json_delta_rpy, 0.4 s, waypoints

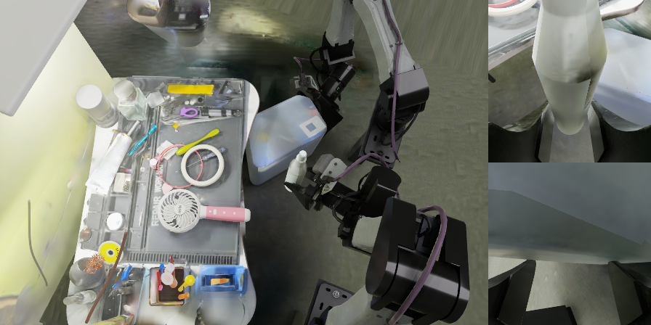R 150 -252 -178, 29 92 -28, 45 -38 -81, 82. L 162 -40 9, 95 -23 -21, -24 -97 -2, 36. Camera 189 193 814, 11 -27 -96, -93 -37 0

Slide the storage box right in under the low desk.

{"right": {"position": {"x": 33.4, "y": 24.2, "z": 0.0}, "rotation": {"roll": -1.1, "pitch": -0.6, "yaw": -2.7}}, "left": {"position": {"x": -5.7, "y": 40.8, "z": -40.0}, "rotation": {"roll": -1.2, "pitch": -0.6, "yaw": 5.5}, "grip": 0.28}}
